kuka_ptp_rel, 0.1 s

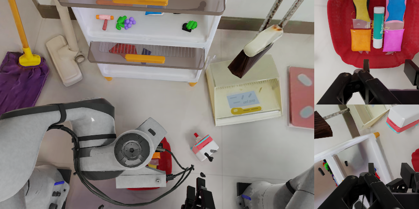R joints 54 -66 79 -160 5 108 31, 26 -119 253, 89 -6 -46, -40 38 -83, 48. L joints -48 -16 -25 -164 8 151 -86, 140 48 121, 18 3 -98, -9 100 1, 60. Camera -2 -17 973, 33 2 -94, 7 -100 0

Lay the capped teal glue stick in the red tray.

R: GRIP(48.0)
L: GRIP(59.7)
